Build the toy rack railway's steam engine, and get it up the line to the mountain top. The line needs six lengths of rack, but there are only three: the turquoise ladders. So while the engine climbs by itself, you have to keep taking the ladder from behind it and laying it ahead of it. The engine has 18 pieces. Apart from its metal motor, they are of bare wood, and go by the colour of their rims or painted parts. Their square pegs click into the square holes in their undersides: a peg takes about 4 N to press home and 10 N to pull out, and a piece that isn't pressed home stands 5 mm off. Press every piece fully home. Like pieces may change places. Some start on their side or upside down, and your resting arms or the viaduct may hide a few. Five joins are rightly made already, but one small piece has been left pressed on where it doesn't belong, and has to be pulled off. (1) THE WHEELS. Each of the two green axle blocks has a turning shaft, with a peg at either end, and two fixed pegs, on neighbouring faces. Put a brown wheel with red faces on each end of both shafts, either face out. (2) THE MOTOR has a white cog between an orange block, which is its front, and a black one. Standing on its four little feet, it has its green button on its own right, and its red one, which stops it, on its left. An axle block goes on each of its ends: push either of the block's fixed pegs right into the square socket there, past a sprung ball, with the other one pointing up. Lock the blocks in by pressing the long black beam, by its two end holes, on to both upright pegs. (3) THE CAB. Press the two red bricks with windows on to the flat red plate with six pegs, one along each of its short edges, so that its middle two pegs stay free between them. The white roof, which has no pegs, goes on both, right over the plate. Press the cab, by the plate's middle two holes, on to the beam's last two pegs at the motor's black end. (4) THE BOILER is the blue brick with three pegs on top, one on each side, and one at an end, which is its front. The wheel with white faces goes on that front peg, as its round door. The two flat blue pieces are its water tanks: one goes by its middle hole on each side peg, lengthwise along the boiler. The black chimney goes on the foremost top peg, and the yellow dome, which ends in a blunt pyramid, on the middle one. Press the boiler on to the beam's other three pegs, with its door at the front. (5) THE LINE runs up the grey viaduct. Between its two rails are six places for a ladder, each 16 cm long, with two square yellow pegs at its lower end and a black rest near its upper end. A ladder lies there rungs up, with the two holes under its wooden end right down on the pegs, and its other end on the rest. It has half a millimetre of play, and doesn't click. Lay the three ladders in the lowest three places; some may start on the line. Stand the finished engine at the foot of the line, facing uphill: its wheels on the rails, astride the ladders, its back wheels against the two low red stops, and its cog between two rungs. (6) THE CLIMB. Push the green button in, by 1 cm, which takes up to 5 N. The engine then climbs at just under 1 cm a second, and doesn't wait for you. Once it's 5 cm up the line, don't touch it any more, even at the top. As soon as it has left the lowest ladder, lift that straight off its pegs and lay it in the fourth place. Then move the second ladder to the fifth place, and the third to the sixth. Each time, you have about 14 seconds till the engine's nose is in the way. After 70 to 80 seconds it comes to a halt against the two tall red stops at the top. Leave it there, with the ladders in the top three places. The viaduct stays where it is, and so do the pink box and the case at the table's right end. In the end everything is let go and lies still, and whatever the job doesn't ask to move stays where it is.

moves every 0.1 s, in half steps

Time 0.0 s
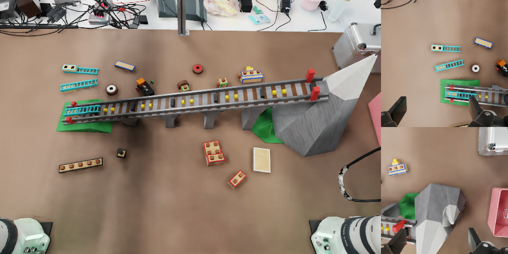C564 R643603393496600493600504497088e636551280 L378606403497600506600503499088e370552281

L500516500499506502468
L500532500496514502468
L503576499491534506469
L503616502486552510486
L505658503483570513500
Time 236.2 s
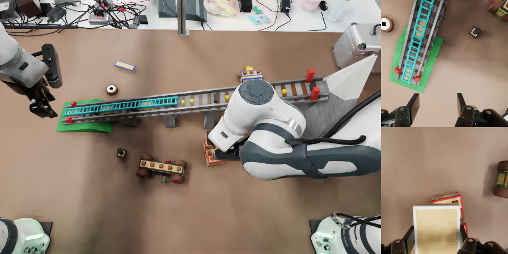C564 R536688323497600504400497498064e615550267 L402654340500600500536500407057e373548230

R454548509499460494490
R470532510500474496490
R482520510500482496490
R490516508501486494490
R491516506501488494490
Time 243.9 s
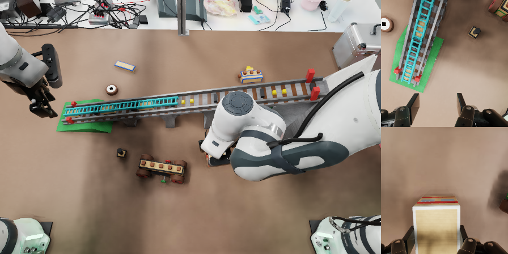C564 R532700324499600504401500483064e606555277 L402654340500600500536500407057e373548230

R513532487495500497490
R518542483493500496490
R519546481491500495490
R521550478491500495490
R520548479493500493490
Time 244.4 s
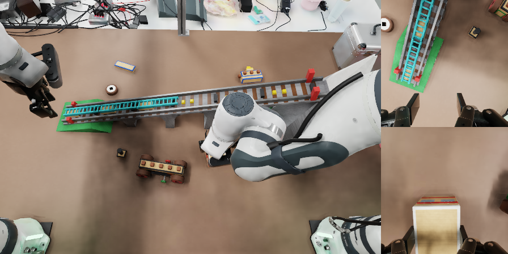C564 R532701324498600504401499483064e606555277 L402654340500600500536500407057e373548230

R520546479493500493490
R520544479493500493490
R520544479490500494490
R514528485493500496490
R508514491495500497490
R505504496497500498490
R500494500498500499490
R500494500
R501494498
R501494498
R501494498
R501494498
R501494498
R501494498
R501494498
R501494498
R501494498
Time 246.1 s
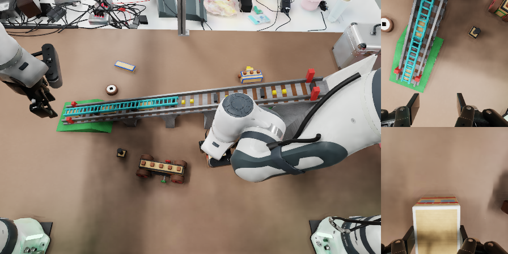C564 R532702324499600504401499483064e606556278 L402654340500600500536500407057e373548230

R500494500
R500494500
R498494499
R498494499
R498494499
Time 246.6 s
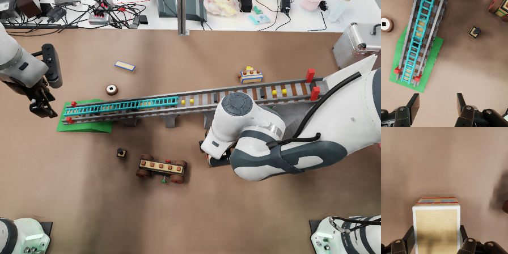C564 R532701323500600503401500484064e606556278 L402654340500600500536500407057e373548230

R497496501
R497496501
R499496502
hold
hold
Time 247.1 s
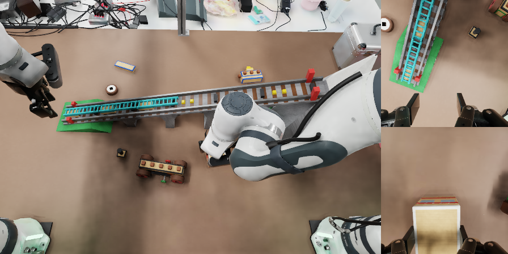C564 R532701323499600503401500483064e606556278 L402654340500600500536500407057e373548230

hold
hold
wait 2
R501490498
R501480498
R501460498
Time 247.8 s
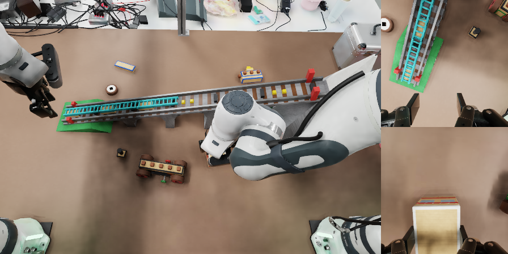C564 R532700323499600503401500483064e607555277 L402654340500600500536500407057e373548230

R500442500
R498422499
R494410499
R466400491503506499490
R438398486502510501490
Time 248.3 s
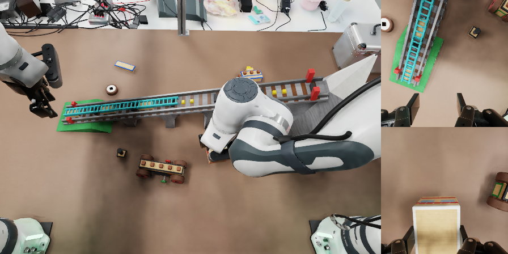C564 R530685322499600503401500483064e612551269 L402654340500600500536500407057e373548230

R397408476502516501490
R364422470502522501490
R337446463502528501490
R323466464500528500490
R315492473501528498490
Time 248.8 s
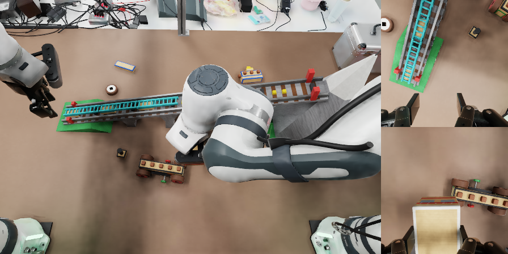C564 R507668313498600503400498495064e608552268 L402654340500600500536500407057e373548230

R311510482502530497490
R315534492502530497490
R318548494502528497490
R350568504504524498490
R378580512505520496490
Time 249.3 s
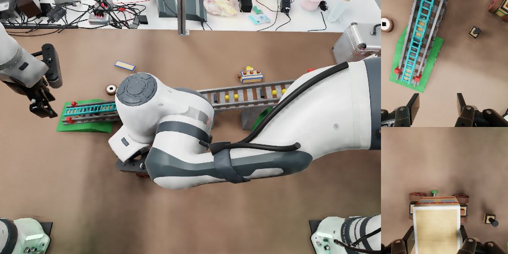C564 R479669306498600501400498509064e591563277 L402654340500600500536500407057e373548230

R419578521508516495490
R449566525508512495490
R470546526509508496490
R483530524511506497490
R488522523511506497490
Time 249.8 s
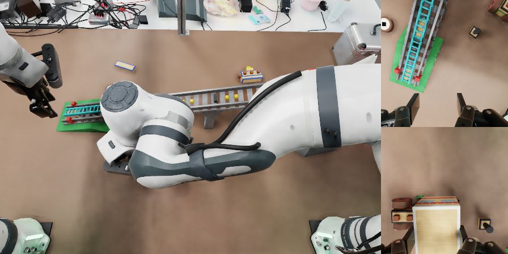C564 R472676306498600499401499513064e583571280 L402654340500600500536500407057e373548230

R489520521511506497490
R490520520511506497490
R490522520512504496490
R491522515509504496490
R490518508506502499490
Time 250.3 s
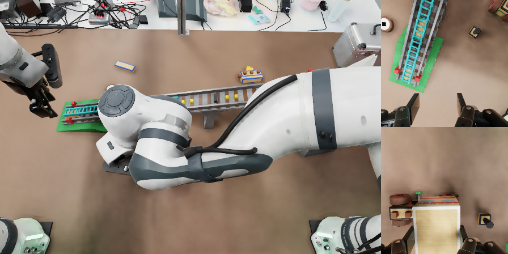C564 R471678308500600503401499515064e582571280 L402654340500600500536500407057e373548230

R492512505
R495504504
R498498503
R501494503
R503496499
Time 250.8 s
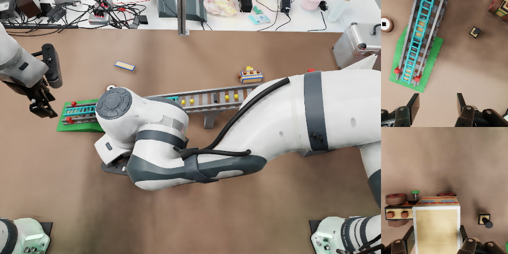C564 R470679309500600504401499515064e581573280 L402654340500600500536500407057e373548230

R503498499
R504498498
R504498498
R504498498
R504498498
R504498498
R504498498
R504504498
R505512496
R503518495
R502524497
R499524497
R498524499
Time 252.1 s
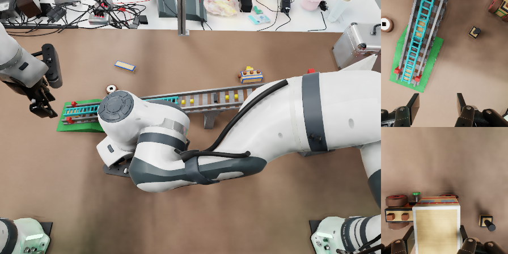C564 R471681308500600504401500515064e581573280 L402654340500600500536500407057e373548230

R496524502
R495524504
R495522504
R492520505
R492518505
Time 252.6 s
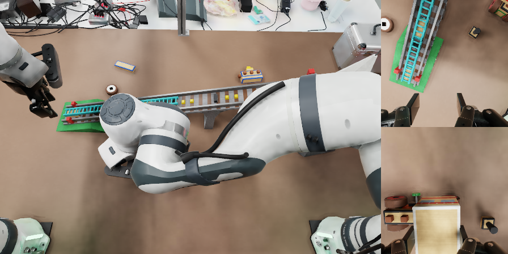C564 R471683308500600504401500514064e580573280 L402654340500600500536500407057e373548230

R492514505
R492514505
R494512506
R492512505
R495512504
R496508502
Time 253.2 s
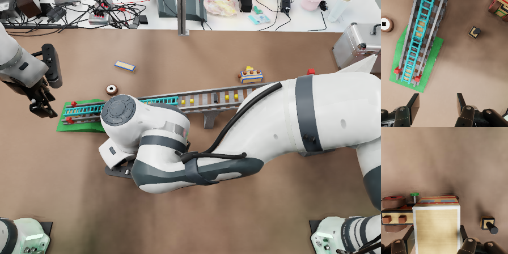C564 R471684308500600504401499515064e580574280 L402654340500600500536500407057e373548230

R497504501
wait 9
R497490501
R496476502
R497472501
R497468501
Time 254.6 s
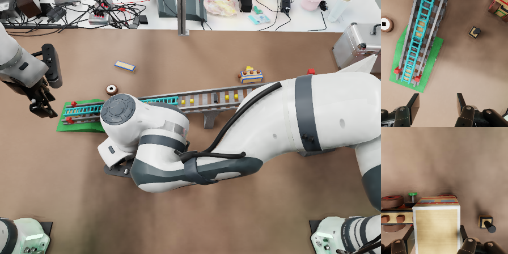C564 R470684309499600504401498515063e580574281 L402654340500600500536500407057e373548230

R501470498
R504474498
R508476495
R508478495
R509480494
R509484494
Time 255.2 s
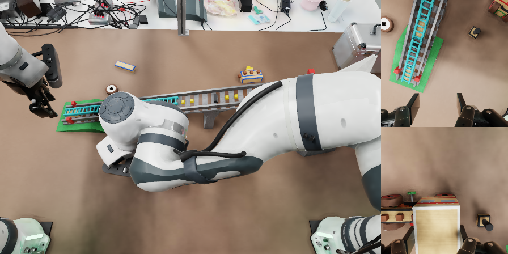C564 R469683309499600504401498515063e580574281 L402654340500600500536500407057e373548230

R508490495
R506498494
R507504497
R507508497
R507512497
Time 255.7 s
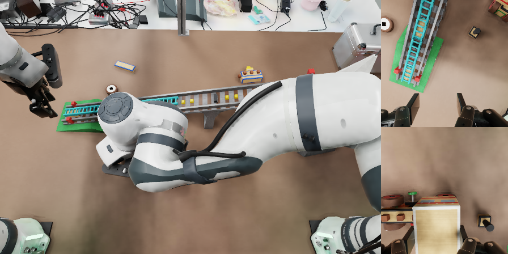C564 R469683309499600504401499515063e579574281 L402654340500600500536500407057e373548230

R507514497
R504512498
R503508499
R501504498
hold
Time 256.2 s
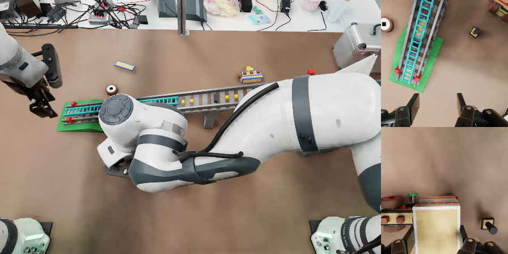C564 R470685309500600504401500515063e579575281 L402654340500600500536500407057e373548230

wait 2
R500488500
R502476501
R502470501
R503466499
R506470499
R507476497
R509482496
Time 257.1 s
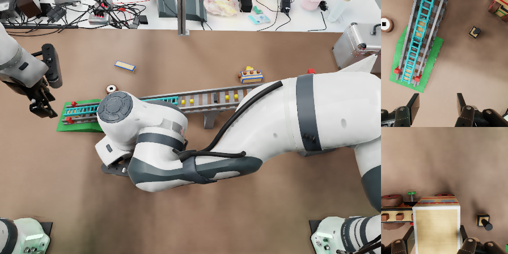C564 R469682309499600504401498515063e579574280 L402654340500600500536500407057e373548230

R509486496
R509488496
R509492496
R509498496
R508504495
R508510495
R508516495
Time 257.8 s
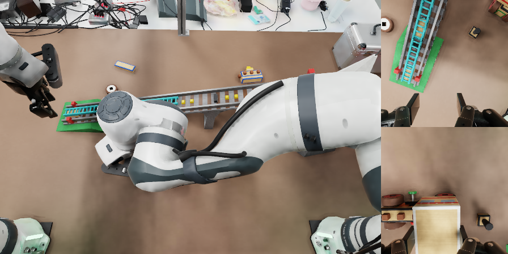C564 R469682309499600504401499515063e580574280 L402654340500600500536500407057e373548230

R508518495
R507520497
R503518499
R500516500
R499514502
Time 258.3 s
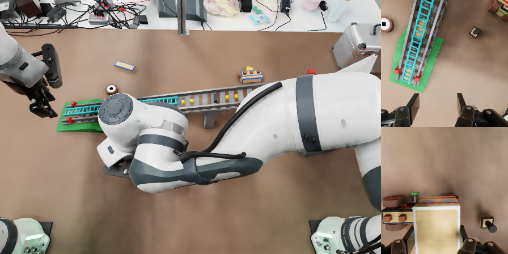C564 R470683309500600504401500515063e580574280 L402654340500600500536500407057e373548230

R497514501
R497512501
R497512501
R497508501
R499504502
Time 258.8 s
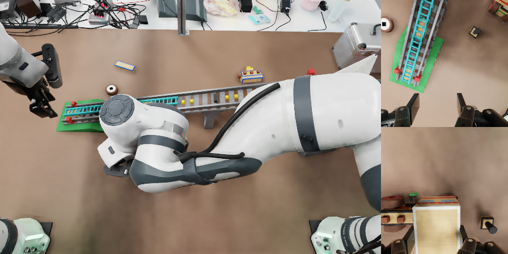C564 R470685309500600504401499515063e579575281 L402654340500600500536500407057e373548230

R500504500
hold
hold
hold
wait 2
R504508498
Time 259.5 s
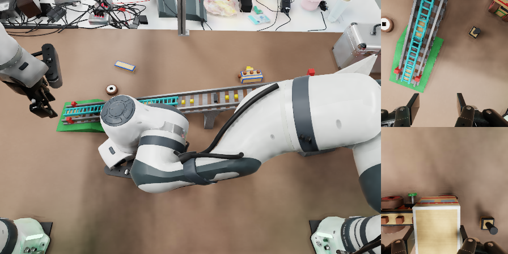C564 R470685309500600504401499515063e579575281 L402654340500600500536500407057e373548230

R507520497499500497490
R509532494
R509538494498500496490
R511544493
R512548491
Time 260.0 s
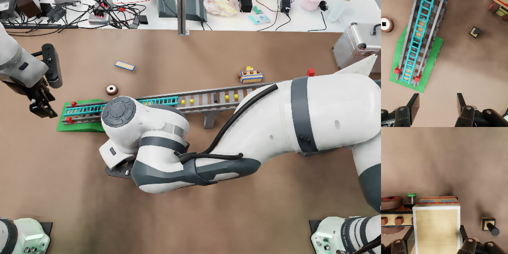C564 R470687309500600504401499515063e579575281 L402654340500600500536500407057e373548230

R512546491
R511544493
R511538493
R511538493
R508526495
R504514498499500497490
R501506498
R497496501500500500490
R497496501
R497496501
R498496499
R498496499
R498496499
R500496500
R498496499
R500496500
R500496500
R500496500
R500496500
R500496500
R500496500
R500496500500500500525
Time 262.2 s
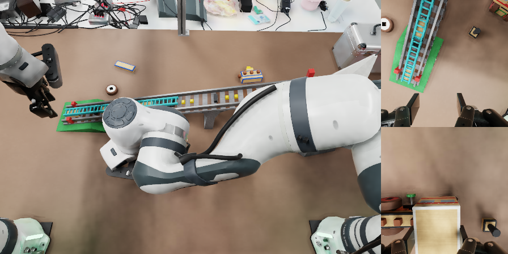C564 R470687308500600504401499515063e579575281 L402654340500600500536500407057e373548230

R500496500500500500525
R500496500500500500525
R500498500500500500518
R506504499499500497506
R508510498
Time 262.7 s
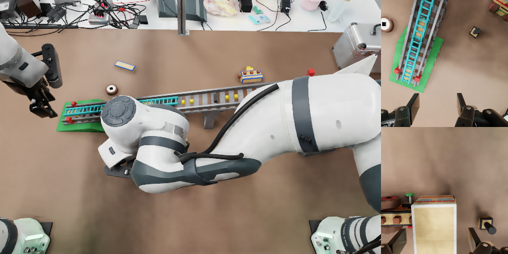C564 R470686309499600504401498515088e579575281 L402654340500600500536500407057e373548230

R507510497
R503510499
R501508498
R500508500
R498508499
R498506499
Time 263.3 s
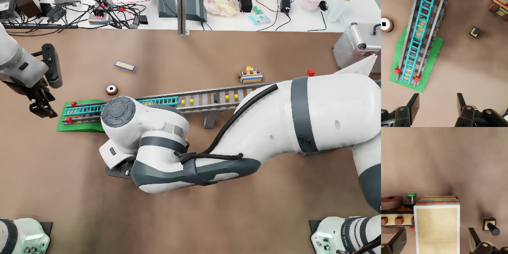C564 R471686309500600504401500515088e579575281 L402654340500600500536500407057e373548230

R498492499
R498478499
R498452499
R498426499
R503398499500502500484
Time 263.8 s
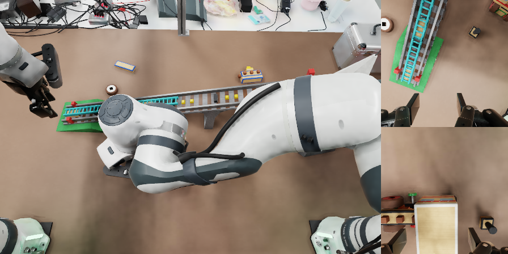C564 R470682308500600504401500515088e580574280 L402654340500600500536500407057e373548230

R506378501499504502484
R524370517499526502485
R541370532496548502500
R561390557496576502500
R576410575498592503500
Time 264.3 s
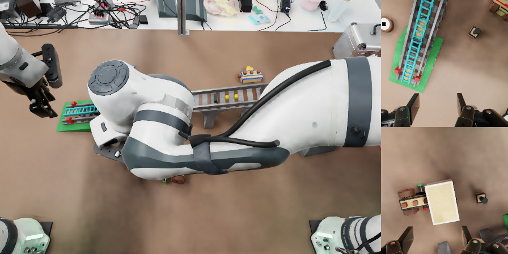C564 R475661315501600507407499538072e586567277 L402654340500600500536500407057e373548230

R582436584498602503500
R588454582498606503500
R590470579500608504500
R589476576500610504500
R590480575501610506500
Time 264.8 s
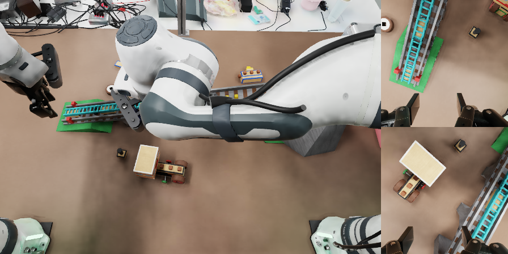C564 R487654332505600508445496583072e591563277 L402654340500600500536500407057e373548230

R591482573501610506500
R591484573501610506500
R591488573501608506500
R589492573503608507500
R587494572505608508500
